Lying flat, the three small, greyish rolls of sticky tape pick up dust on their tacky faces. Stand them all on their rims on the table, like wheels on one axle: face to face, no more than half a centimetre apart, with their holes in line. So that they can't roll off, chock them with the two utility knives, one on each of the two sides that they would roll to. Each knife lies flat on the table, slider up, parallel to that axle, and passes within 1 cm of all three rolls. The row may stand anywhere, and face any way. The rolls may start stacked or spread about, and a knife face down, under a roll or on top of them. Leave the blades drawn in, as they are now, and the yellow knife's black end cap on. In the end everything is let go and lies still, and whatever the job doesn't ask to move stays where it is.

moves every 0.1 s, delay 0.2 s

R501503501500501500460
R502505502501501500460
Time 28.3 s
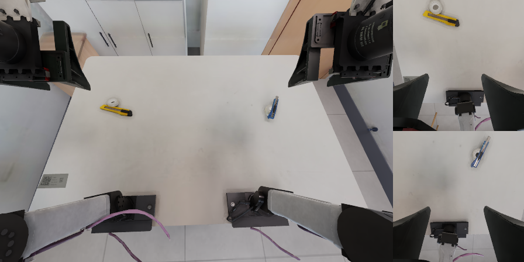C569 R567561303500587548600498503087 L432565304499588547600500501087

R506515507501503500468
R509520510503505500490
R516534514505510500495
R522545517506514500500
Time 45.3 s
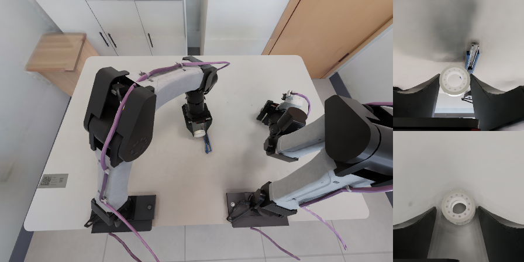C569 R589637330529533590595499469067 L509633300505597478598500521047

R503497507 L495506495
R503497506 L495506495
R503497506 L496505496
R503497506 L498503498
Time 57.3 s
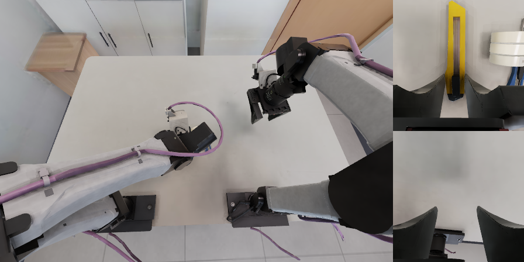C569 R563613306497599513598501522064 L491635287487583554598502520031

R502498498 L512489507504499496490
L510490507504499496490
L506493505503499498490
L503496502
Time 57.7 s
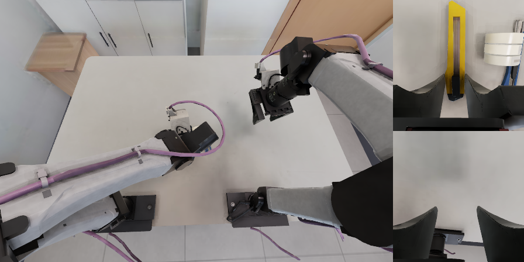C569 R564612305496599514598500522064 L493633289489582556598499520031

L501497501
hold
hold
hold
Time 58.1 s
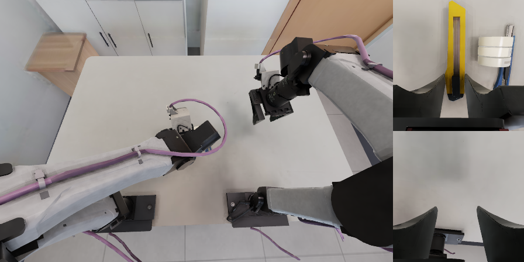C569 R564612305496599514598500522064 L494632289489581558598498521031

L503502499
L506504499
L511508498498500501490
L514512498497499503490
L513512499497499503490
L510510499498499502490
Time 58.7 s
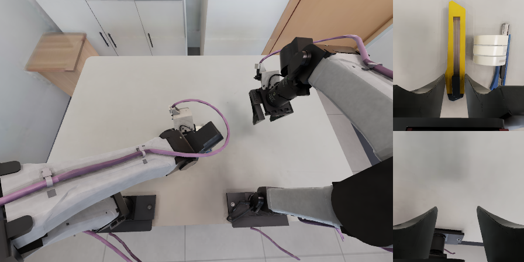C569 R564612305496599514598500522064 L497633289489581557598498520031

L505508500
L504507499
L501506499
L501505499
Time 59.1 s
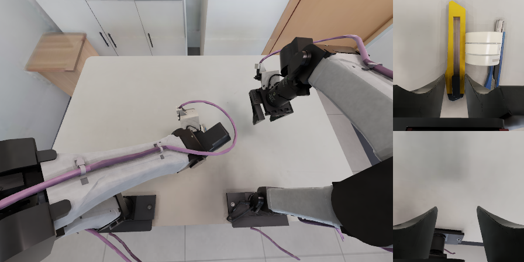C569 R564612305496599514598500522064 L500635289488582557598499521031

L499505499
L499505499
L499505499
L499505499
L499504499
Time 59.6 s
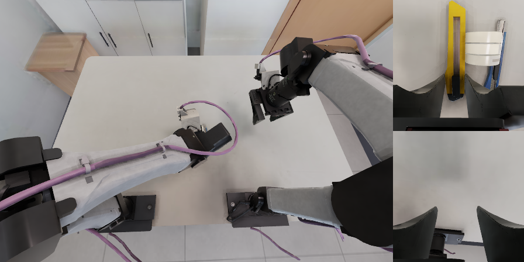C569 R564612305496599514598500522064 L501635289488582557598499521031

hold
hold
L500500499500500501514
L500500500500500501514
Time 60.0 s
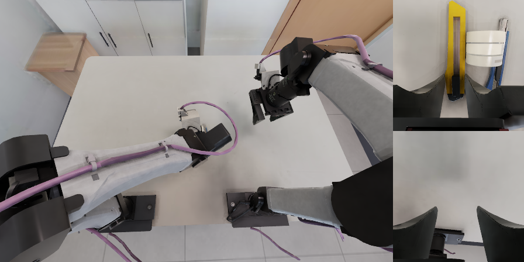C569 R564612305496599514598500522064 L501636289487582556598500521031

L499500500500500501512
L498501499
L498501499
L498501499
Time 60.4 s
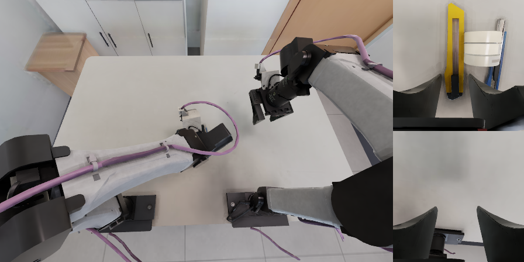C569 R564612305496599514598500522064 L501636289488581557598500521044

L499498499
L499495500500500499500
L501486501502500496500
L502477501503500494500
L503462502504500493500
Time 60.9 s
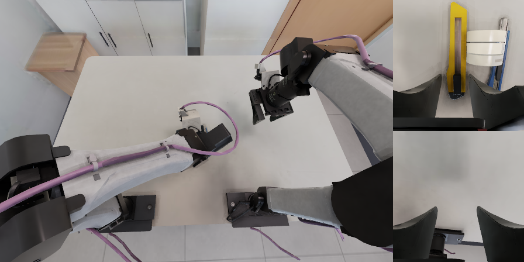C569 R564612305496599514598500522064 L500636289487582556598501521044

L506452504504500492500
L511454507503500495500
L512461508501500498500
L509473506499500500500
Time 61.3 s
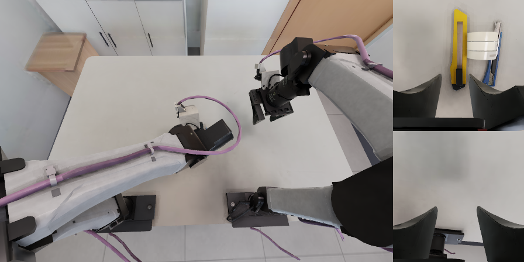C569 R564612305496599514598500522064 L501625289489581557598499521044

L507483505499501501500
L504492503498501502500
L503495502
L502496502
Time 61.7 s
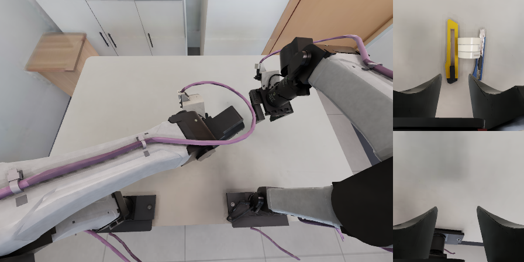C569 R564612305496599514598500522064 L503617291488581557598500521044

L501498501
hold
hold
hold
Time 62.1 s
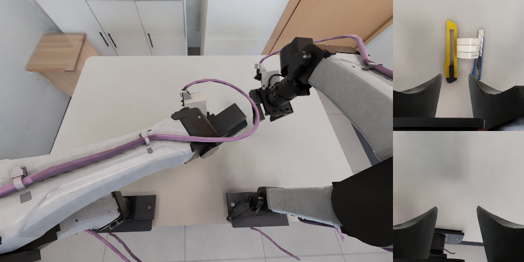C569 R564612305496599514598500522064 L504616291487582557598500521044

hold
hold
hold
hold
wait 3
